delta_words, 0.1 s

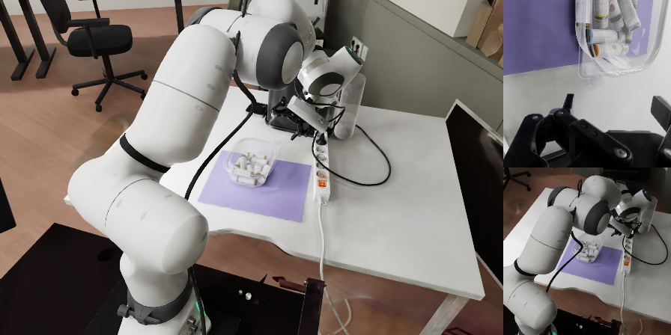R 98 711 971, -52 84 15, -80 -54 25, 88. Camera 825, 0 67 74, 100 0 0

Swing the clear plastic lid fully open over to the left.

R left 16 down 33 away 12 tipright 1
